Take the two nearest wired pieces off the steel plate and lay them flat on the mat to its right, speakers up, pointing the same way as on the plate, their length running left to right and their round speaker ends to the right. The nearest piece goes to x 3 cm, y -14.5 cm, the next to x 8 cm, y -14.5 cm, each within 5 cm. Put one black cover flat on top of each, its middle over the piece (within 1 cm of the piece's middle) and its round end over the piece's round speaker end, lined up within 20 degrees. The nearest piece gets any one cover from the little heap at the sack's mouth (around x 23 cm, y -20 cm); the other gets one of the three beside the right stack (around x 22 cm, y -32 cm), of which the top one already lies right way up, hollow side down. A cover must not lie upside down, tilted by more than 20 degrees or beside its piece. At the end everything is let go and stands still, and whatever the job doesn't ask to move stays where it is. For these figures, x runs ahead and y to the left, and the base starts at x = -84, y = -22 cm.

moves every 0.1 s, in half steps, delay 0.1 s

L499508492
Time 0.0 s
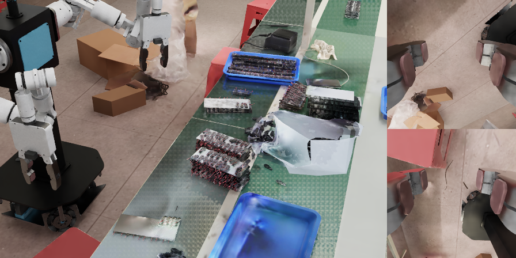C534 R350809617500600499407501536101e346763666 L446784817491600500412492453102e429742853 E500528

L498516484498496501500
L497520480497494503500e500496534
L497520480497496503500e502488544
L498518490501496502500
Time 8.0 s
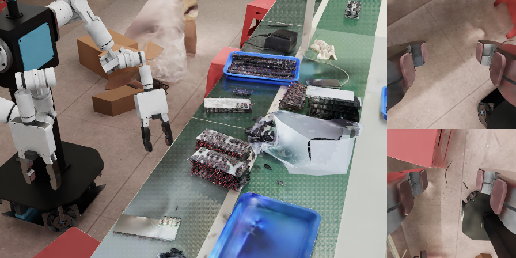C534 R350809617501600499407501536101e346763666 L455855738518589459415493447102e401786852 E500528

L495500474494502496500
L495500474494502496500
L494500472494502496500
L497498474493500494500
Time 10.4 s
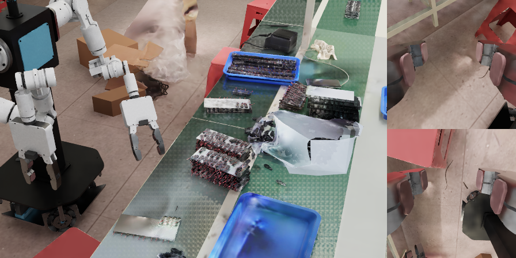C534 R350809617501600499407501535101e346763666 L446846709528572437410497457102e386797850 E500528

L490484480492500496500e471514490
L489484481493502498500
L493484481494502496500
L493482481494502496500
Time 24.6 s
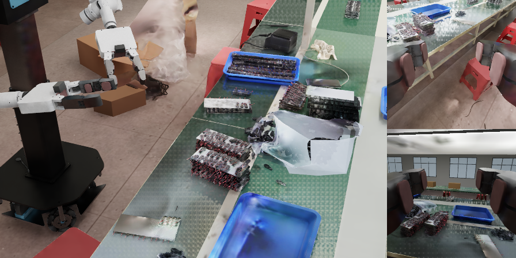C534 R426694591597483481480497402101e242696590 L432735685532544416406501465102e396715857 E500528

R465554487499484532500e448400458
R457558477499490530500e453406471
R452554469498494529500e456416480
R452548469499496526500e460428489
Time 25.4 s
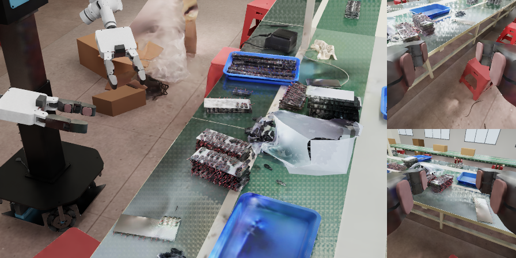C534 R411714584598520493494494400101e226666580 L431735685532544416406501465102e396715857 E500528

hold
hold
hold
hold
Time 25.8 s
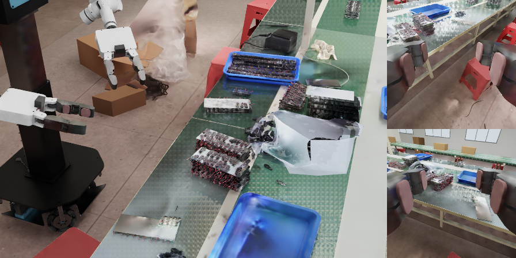C534 R410714584598521493494493400101e225665580 L431735685532544416406501466102e396715857 E500528

R503502503e502504499
R510510515501498502500e508512499
R520520531501494504500e517524500
R532526546502492506500e527536498
R542530555502490506500e537548501
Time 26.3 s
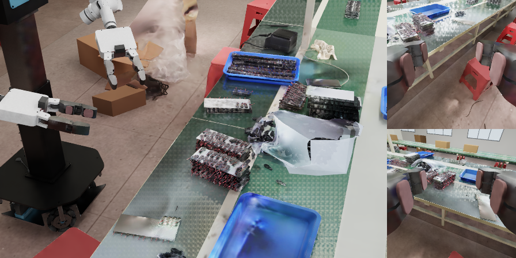C534 R413718588597523496497493400101e228669580 L431735685531544416406501466102e396715857 E500528

R551536562503490507500e548556501
R557542566500490511500e557562504
R562542569500490511500e569566506
R570538561497492510500e577568512
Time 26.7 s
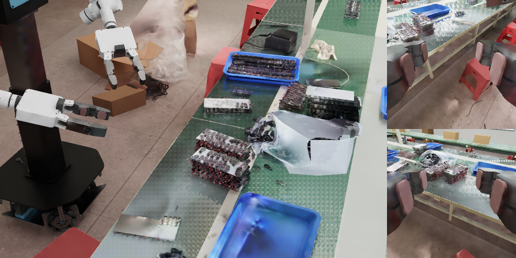C534 R423728601595531503505494400101e239681581 L431735685531544416406501466102e396715857 E500528

R571544559500496513500e588572518
R575540551499498515500e596572524
R576536542499502515500e604568532
R577530533499506515500e608562538
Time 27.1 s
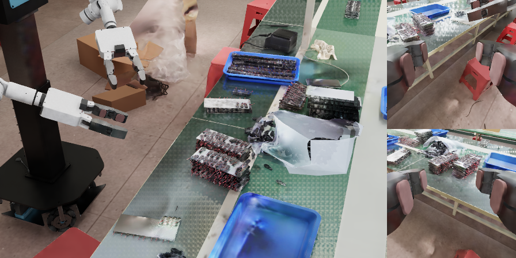C534 R437739611591541505508494401101e257695585 L431735685531544416406501466102e396714857 E500528

R572526526500510517500e616556546
R567520520502514516500e618548552
R560514518504518518500e618540558
R551510515505520519500e619530566
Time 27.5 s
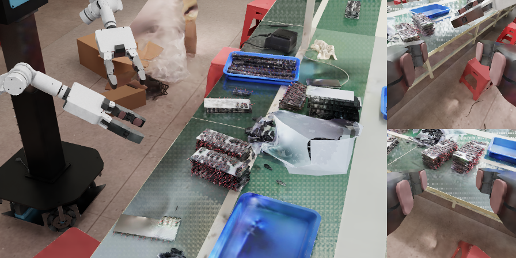C534 R450746615584554496499494400101e281706595 L431735685531544416406501466102e396714857 E500528

R541504517506522517500e614522570
R525502521509524518500e607514575
R512500526510526520500e606504578
R503496531510526520500e600496578
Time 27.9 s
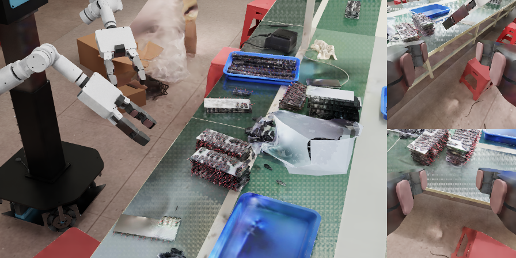C534 R456749616573566485481498402101e304710610 L431735685532544416406501466102e396714857 E500528

R491496538509524518500e588492576
R479494542511524517500e575488574
R472494545511524517500e568484573
R468492546511520517500e559482566
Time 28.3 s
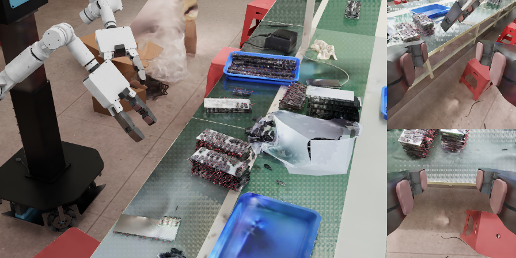C534 R452749623559578477463500407101e321708626 L431735685532544416406501465102e396714857 E500528

R466492547510518515500e550482558
R469492542509516512500e538484550
R473492538505512509500e528488541
R480494527505508507500e519490529
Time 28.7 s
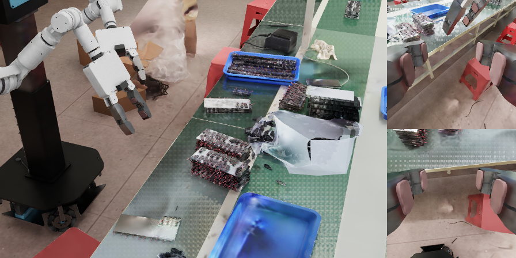C534 R446749630548584475452502412101e330705637 L432735685532544416406501465102e396714857 E500528

R489496517504504505500e513494517
R496498506e507496506
hold
hold
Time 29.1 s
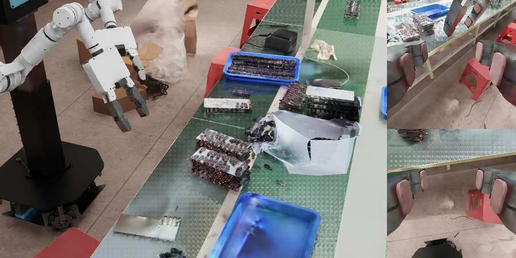C534 R443748634543587475448502415101e334703641 L432735685532544416406501465102e396714857 E500528

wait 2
B505501503
B510501508
B515502512
B518503514
B519503516
B519504517
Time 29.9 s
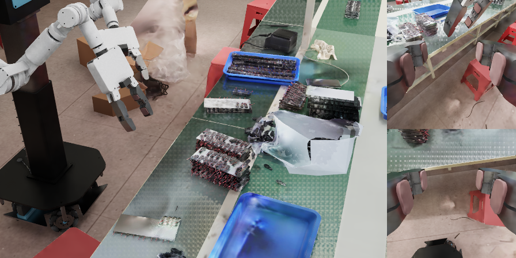C534 R447748635544587476449502414101e338703640 L436735686533544416407501464102e397714857 E500528

B519504518
B519504518
B520504519
B520504519
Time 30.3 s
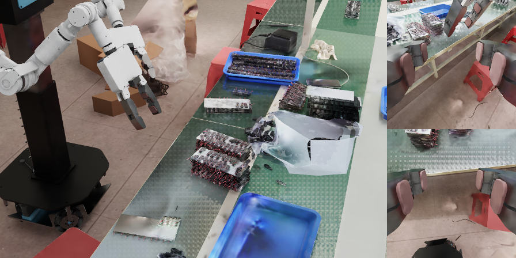C534 R456748638544587477452502412101e346703640 L442735689535544417408501461102e399714859 E500528

B520504519
B520503519
B519503518
B519503518
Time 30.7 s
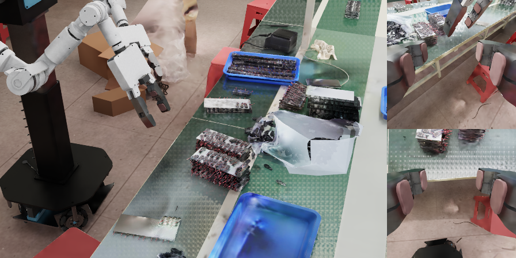C534 R465748642545587479455502411101e355703641 L450735693538544418409501458102e401714861 E500528

B519504518
B520504518
B520504519
B520504519
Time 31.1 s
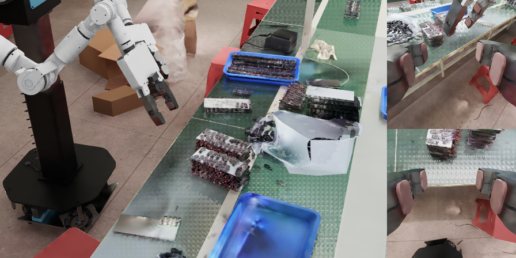C534 R473748646546587480458502409101e363703641 L456735696541544420411501455102e402714863 E500528

B520504519
B519504519
B519504519
B519503518
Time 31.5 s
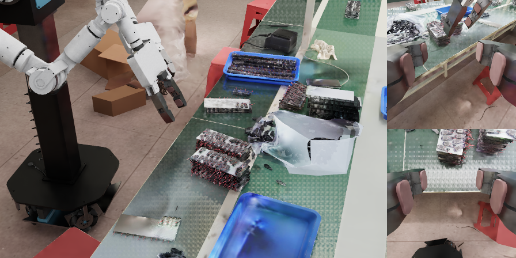C534 R481748650546587482460502408101e372703642 L463735700543544421412501452102e403714865 E500528

B520503518
B520503518
B520504519
B520504519
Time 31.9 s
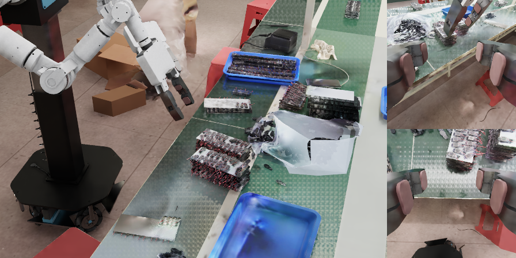C534 R489748654547587483463502407101e380703643 L469735704546544422414501450102e405714866 E500528

B520504519
B520504519
B519503519
B519503519
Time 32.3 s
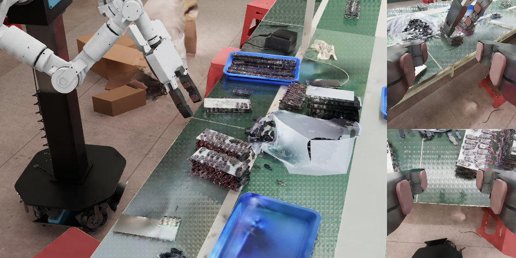C534 R497748660547587485466502406101e389703644 L476735708548544424415501447102e406714869 E500528

B519503518
B520504518
B520504518
B520504519
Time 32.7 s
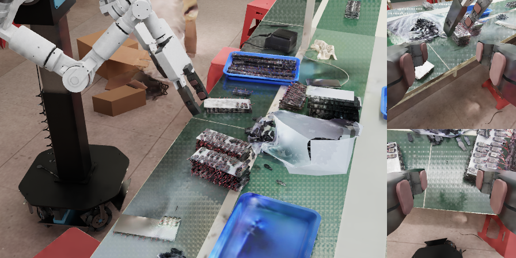C534 R505748664548587486469502405101e397703646 L482735712551544426417501444102e407714870 E500528

B520504519
B520503519
B520503519
B520503519
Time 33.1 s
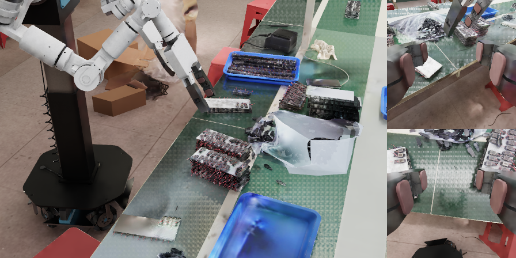C534 R513748670548587488472502404101e405703648 L489735717553544427419501442102e408714873 E500528

B519503519
B519504518
B519504519
B520504518
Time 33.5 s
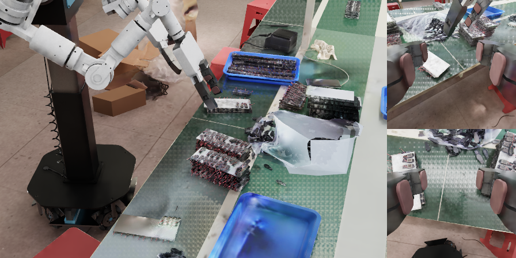C534 R520748675549587489476502403101e414703650 L494735721555544429421501439102e409714875 E500528

B520503519
B520503519
B520503519
B520503519
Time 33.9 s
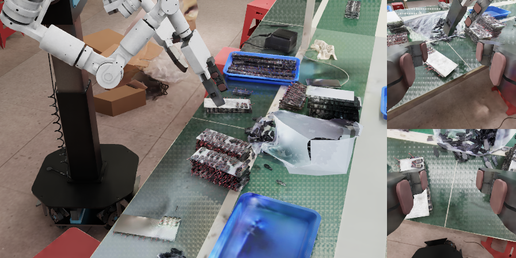C534 R528748681549587491479502402101e422703652 L500735726557544431423501437102e410714877 E500528

B520504518
B520504518
B520504518
B520503518
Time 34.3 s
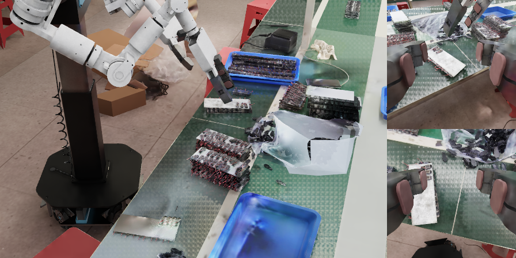C534 R535748687549587492482502402101e430703655 L506735731560544433425501434102e411714879 E500528

B519503519
B519503519
B519503519
B520503519
